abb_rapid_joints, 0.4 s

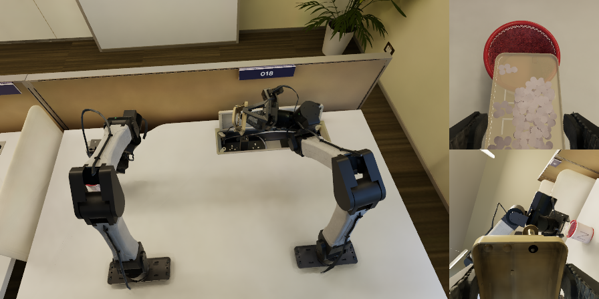R joints 12 101 61 61 -68 90, 384 -69 321, 15 98 13, 34 7 -94, 52. L joints -1 106 85 -71 -40 -96, 338 411 150, -1 65 -76, 100 5 3, 54. Camera -153 32 969, 53 -3 -84, -8 -100 -1
T_ROB_R: MoveAbsJ [11.7,101.2,61.0,61.1,-68.5,90.1], vmax, fine, tool0;
T_ROB_R: g_MoveTo 51.7;
T_ROB_L: MoveAbsJ [-1.2,105.6,85.0,-70.8,-40.0,-95.5], vmax, fine, tool0;
T_ROB_L: g_MoveTo 54.2;

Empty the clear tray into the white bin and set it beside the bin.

T_ROB_R: g_MoveTo 10.5;
T_ROB_L: MoveAbsJ [9.8,109.5,99.0,-79.9,-17.8,-90.2], vmax, fine, tool0;
T_ROB_L: g_MoveTo 49.0;
